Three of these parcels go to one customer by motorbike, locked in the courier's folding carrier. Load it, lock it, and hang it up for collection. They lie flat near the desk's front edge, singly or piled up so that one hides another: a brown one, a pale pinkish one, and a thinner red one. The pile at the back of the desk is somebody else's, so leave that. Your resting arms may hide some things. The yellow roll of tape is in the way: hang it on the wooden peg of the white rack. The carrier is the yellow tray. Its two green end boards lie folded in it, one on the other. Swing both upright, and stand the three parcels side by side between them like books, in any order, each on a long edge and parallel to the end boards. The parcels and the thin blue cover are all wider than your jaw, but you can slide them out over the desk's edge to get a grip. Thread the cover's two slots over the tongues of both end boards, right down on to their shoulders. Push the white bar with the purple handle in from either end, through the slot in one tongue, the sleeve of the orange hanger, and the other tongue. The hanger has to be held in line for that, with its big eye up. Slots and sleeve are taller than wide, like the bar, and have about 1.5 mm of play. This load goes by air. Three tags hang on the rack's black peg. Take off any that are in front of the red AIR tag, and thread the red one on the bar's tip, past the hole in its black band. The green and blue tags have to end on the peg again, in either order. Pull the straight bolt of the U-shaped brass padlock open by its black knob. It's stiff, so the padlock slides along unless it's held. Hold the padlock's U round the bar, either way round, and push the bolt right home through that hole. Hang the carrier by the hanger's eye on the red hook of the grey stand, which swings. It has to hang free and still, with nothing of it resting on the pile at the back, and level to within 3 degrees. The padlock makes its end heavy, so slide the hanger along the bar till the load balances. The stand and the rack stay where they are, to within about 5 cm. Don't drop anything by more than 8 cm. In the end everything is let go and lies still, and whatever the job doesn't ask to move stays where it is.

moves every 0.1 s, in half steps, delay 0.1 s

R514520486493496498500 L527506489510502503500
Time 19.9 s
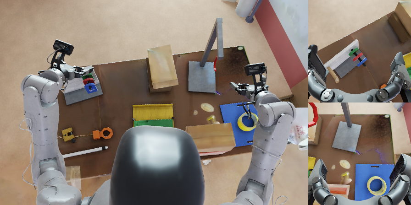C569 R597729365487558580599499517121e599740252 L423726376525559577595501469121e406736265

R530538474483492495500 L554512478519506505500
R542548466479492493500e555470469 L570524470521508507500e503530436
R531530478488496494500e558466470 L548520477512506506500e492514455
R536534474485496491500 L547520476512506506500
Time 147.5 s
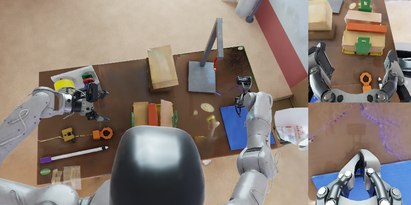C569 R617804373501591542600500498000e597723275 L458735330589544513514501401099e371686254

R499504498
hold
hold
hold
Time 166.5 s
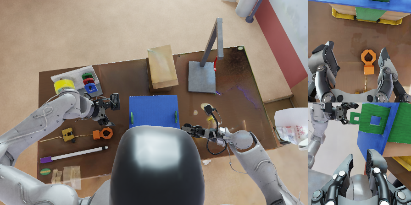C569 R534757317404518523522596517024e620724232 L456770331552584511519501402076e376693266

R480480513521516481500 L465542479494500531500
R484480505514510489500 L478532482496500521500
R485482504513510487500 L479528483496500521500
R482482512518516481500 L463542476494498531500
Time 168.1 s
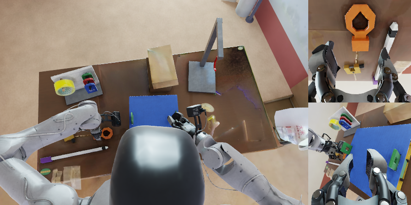C569 R520740326435531570571558540024e621724231 L435792318498600501521501402076e382699273

R480462498534496491500
R492470493533490494500
R498474488531484501500
R513488487525480503500
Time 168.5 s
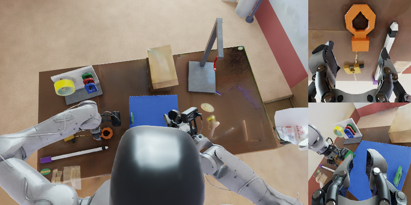C569 R516731324431512572569541559024e621723231 L435792318498600501521501402076e382699273

R520494487522476503500
R526496487521474504500
R527498486519474505500
R527498486518474506500
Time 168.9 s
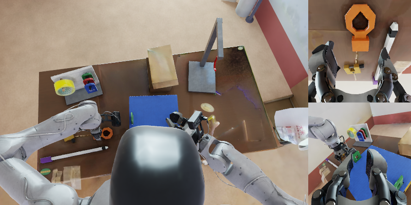C569 R518728320418497557553533578024e624718229 L435792318498600500521501402076e382698273

R527498486516472508500 Le498488504
R527496489518472506500 Le499486506
R527496489519474508500 L499496506
R516496498512486506500 L501496504
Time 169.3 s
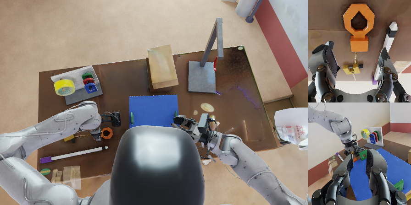C569 R522727315408487538534526590024e625717230 L435792318498600500521500402076e382697274

R513498500509488505500 L500498503
R513492490512482506500
R515494496511484504500
R510494500507492502500
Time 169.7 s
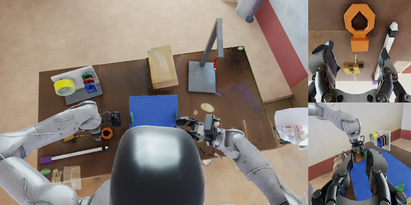C569 R525727313405481525521520596024e623720232 L435792318498600500521501402076e382697274

R508494501507492505500
R509494493509488505500
R510494497509488505500e499498524
R512494496509486505500e504486530
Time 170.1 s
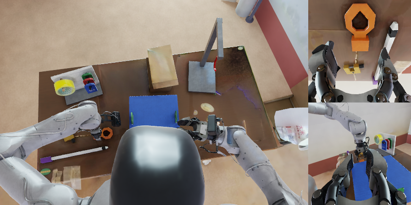C569 R527726312404477516513514598024e622722234 L435792318498600500521501402076e382697274

R509500498506492501500
R505500503
hold
hold
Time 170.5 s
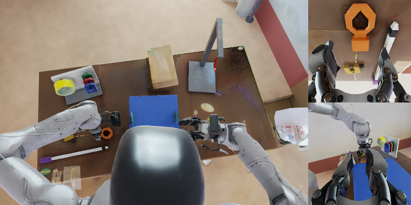C569 R528725311404475510508511599024e622720238 L435792318498600500521501402076e382697274

hold
L511522501
L518542501
L516542495
L513534494
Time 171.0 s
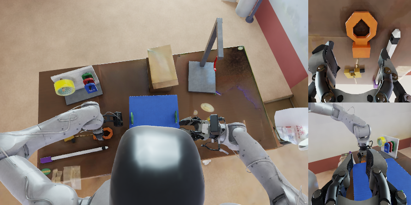C569 R528725311404475510508511599024e622720237 L437797319498600501521501402076e384699276

L514530499
L513528497
L509524495
L505514496
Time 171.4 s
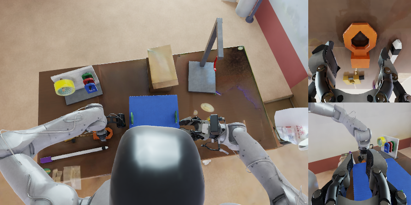C569 R528725311404475510508511599024e622720237 L440802319498600501521501402076e387703278

L502512496
L503516498
L505518496
L505518496
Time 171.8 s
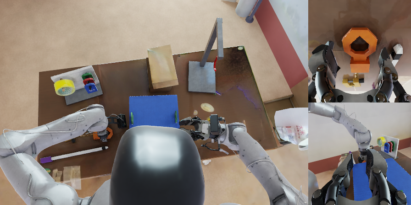C569 R528725311404475510508511599024e622720237 L441804319498600501521501402076e388704278

L503516498
L502512496
L500506497
L500504497
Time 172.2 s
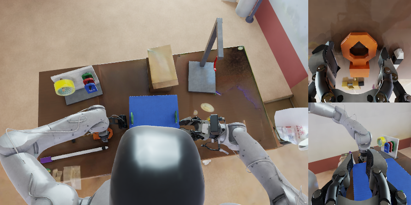C569 R528725311404475510508511599024e622720237 L441806319498600501521501402076e389705279

L500504497
L500504497
L500504497
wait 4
L499500498500500500460
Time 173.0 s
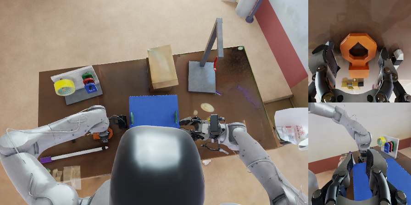C569 R528725311404475510508511599024e622720237 L441807319498600500521501402076e389705279

L499500498500500500460
L499502496499500498460
L499502493499500498460
L499502493497500500460
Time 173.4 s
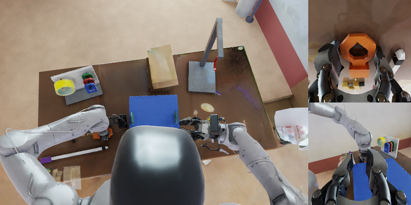C569 R528725311404475510508511599024e622720237 L441806320498600502522502402060e389705279

L499502493497500500460
L499504493
L499504493
L499502493
L499502493
L499504493
L499504493
L499502493
L499502493
L499504493
L499504493
L499502493
L499502493
L499504493
L485468494
L471432492
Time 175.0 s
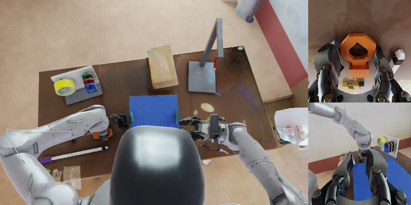C569 R528725311404475510508511599024e622720237 L441806319499600500522501402060e388704278

L479412512507500492490
L496412518512502483490
L510416523515504473490
L520418528518502468490
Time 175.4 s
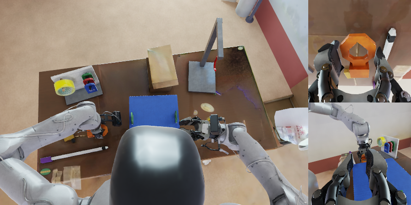C569 R528725311404475510508511599024e622720237 L438790319507600504521502402060e380696271

L524420530517502466490
L524420527517504466490
L525420529518502468490
L524422527518502468490
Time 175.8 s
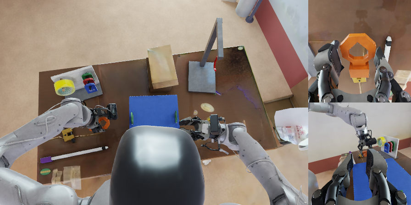C569 R528725311404475510508511599024e622720237 L443775325532594514520508402060e374690262

L528426526521502468490
L530430525522500470490
L537436521522498470490
L539442520520496471490
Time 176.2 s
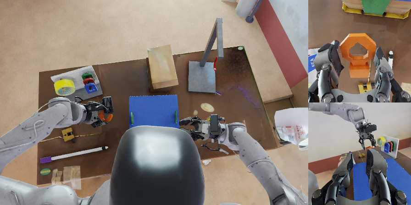C569 R528725311404475510508511599024e622720237 L450760330553581527523518404060e371685255

L542450518522496473490
L542454518523496474490
L546460512521494475490
L547464511523492477490
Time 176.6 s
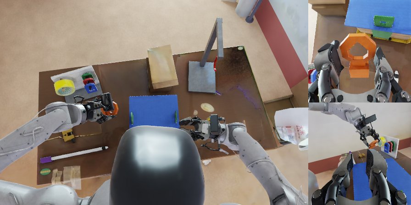C569 R528725311404475510508511599024e622720237 L459750335566562542531528409060e370684252

L553470509523492477490
L557472508523492477490
L562476507523490477490
L562478504523490477490
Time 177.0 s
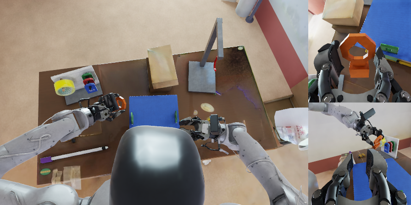C569 R528725311404475510508511599024e622720237 L469743339570541558544538419060e371687253

L561482500518490478490e515548522
L556484499517488479490e517554522
L552486497515486478490
L550488496514486479490
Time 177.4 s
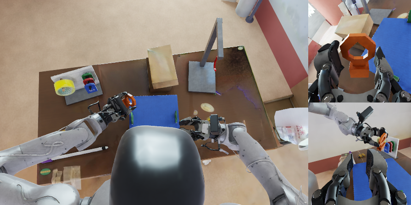C569 R528725311404475510508511599024e622720237 L479739341568520570559542431060e374696258

L551492490513484477490
L550492489510482474490
L546502484506480475490
L542504482505478473490
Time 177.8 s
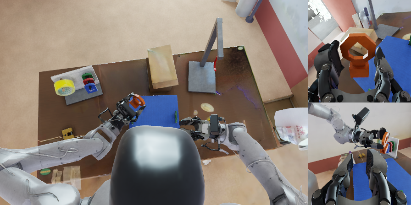C569 R528725311404475510508511599024e622720237 L488736341559502581575537444060e381708263

L538508477499476473490
L533512474496476475490e558590482
L530514471496476475490e563604450
L523516474493474472490
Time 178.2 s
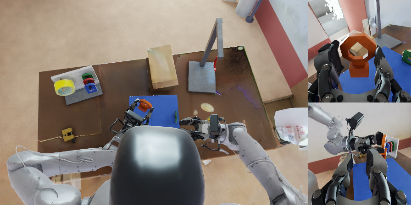C569 R528725311404475510508511599024e622720237 L495737337543491590589522460060e392725263

L520520477491476476490
L516520482492478481490e576578406
L514528489494486487490
L511532494497492492490
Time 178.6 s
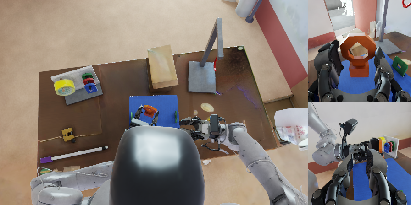C569 R528725311404475510508511599024e622720237 L500740332527489596596507473060e406743247

L509526498e532522457
L509518498499498498490e533520451
L502518499
L503514500500496497490
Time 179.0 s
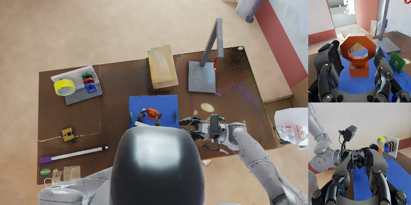C569 R528725311404475510508511599024e622720237 L502745331525490596597505476060e413747239

L506512501e529512462
L507514499e534512453
L500516500498496497490
L498508501
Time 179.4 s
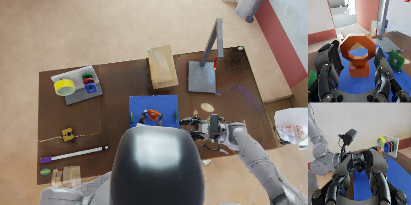C569 R528725311404475510508511599024e622720237 L503748331523489597597504477060e418749233

hold
hold
hold
L498506501
L498512501
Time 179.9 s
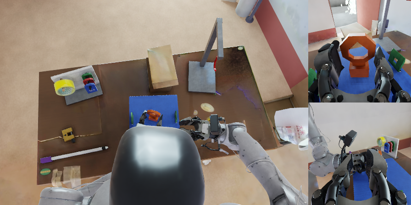C569 R528725311404475510508511599024e622720237 L503749331522489597597503478060e419749231

L500516500e521504465
L500514500e528504458
L496520501
L498516501
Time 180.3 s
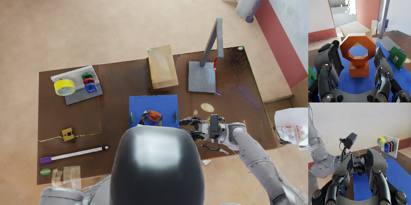C569 R528725311404475510508511599024e622720237 L504752331522489597597503478060e422750227

L500508500
Le510500484
Le509500485
hold
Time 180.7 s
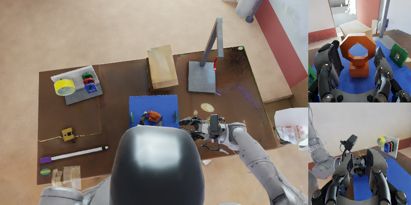C569 R528725311404475510508511599024e622720237 L503753331522489597597503478060e424750225

hold
hold
L500500500500500500518
L500500500500500500518
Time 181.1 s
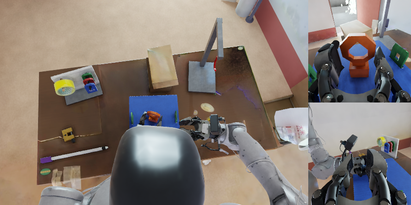C569 R528725311404475510508511599024e622720237 L503753331522489597598503478060e424750224

L500500500500500500516
hold
hold
hold
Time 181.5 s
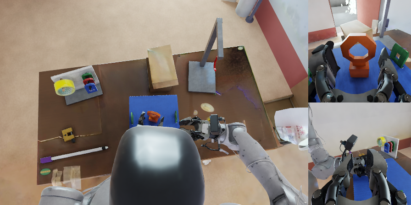C569 R528725311404475510508511599024e622720237 L503753331522489597598503478077e423750225

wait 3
L500454497
L499406496
L492392516495506497500
L486408537489510496500e495500517
L473444557485510497500e496502524
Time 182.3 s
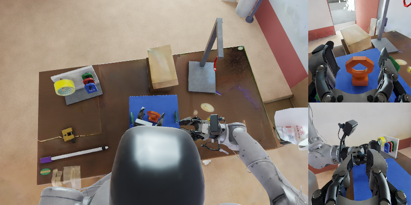C569 R528725311404475510508511599024e622720237 L503739333525495597597502475077e421750227

L467480564481510495500
L470492562483510495500
L461494557483512501500
L453502553479516506500
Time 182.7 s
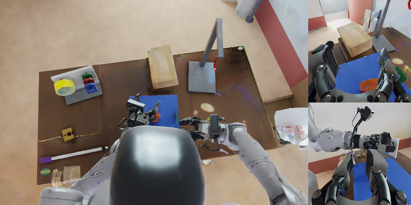C569 R528725311404475510508511599024e622720237 L498736344534509594594494466077e419749233

L458496541488510507500
L451502521492512512500
L444516506485520517500
L448510508491512515500
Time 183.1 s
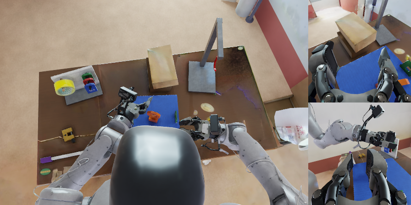C569 R528725311404475510508511599024e622720237 L489739350544523587590496456077e411746239

L452506500495510517500
L446520484491518520500
L450516489495512517500
L449518487496510518500
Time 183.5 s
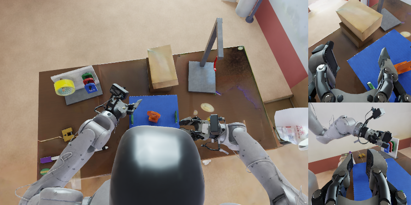C569 R528725311404475510508511599024e622720237 L479743349549534580585503447077e399740239

L447524475493518523500
L451518483495512519500
L453518479496512518500
L448524470495516522500
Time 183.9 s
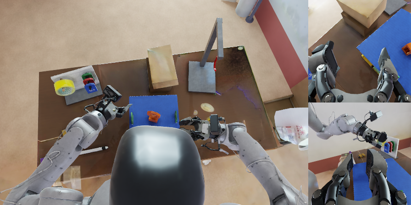C569 R528725311404475510508511599024e622720237 L469747345552543574578512438077e390732237

L451522477496512521500
L453522473496512521500
L447524465495516522500
L452522472495514519500
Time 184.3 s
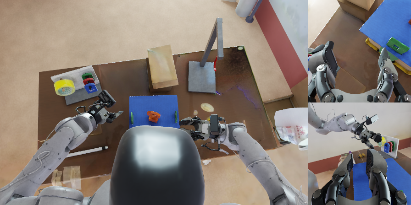C569 R528725311404475510508511599024e622720237 L459752339552554567568521430077e382723234

L452522472495512519500e477460480
L446528467495514522500e477458477
L449526471496512521500
L448526470495512519500
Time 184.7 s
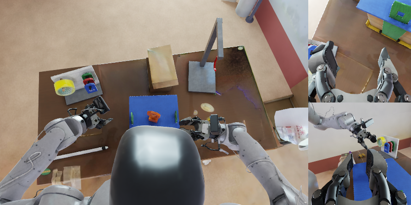C569 R528725311404475510508511599024e622720237 L449756333550563560557528423077e376713229

L444528465493514521500
L443530466492512522500
L444530465491510520500
L443530463492512519500
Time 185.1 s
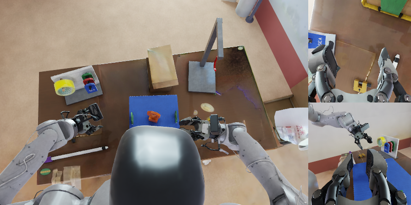C569 R528725311404475510508511599024e622720237 L439762326545573552545532416077e373706225

L442530462492512519500
L464518477494504512500
L465518479493504511500
L454526468491508515500
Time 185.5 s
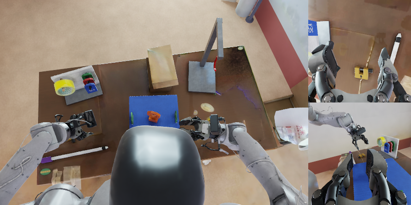C569 R528725311404475510508511599024e622720237 L429767319540580545535532412077e373703221

L443532463488508517500
L466520476493504511500
L466518476493502511500
L456526464489504511500e491466495
